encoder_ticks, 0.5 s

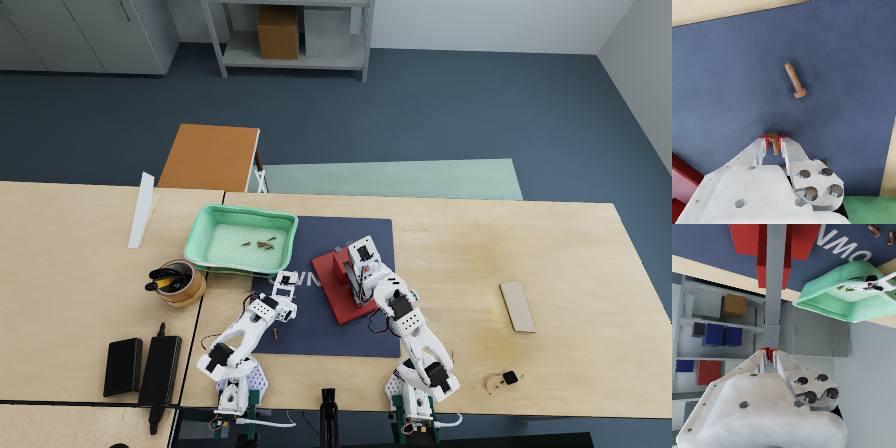R joints -37 -34 4 58 91, 203 -51 200, 73 43 -53, -52 85 -2, 0. L joints 28 -19 44 51 115, 158 112 14, 20 -10 -97, 16 98 -7, 8. Camera -103 -3 871, 52 -1 -85, 2 -100 2
1627,1666,2089,2712,3078,0,2367,1829,2550,2625,3351,8

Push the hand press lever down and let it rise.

1627,1666,2089,2712,3078,0,2426,1785,2450,2720,3210,0
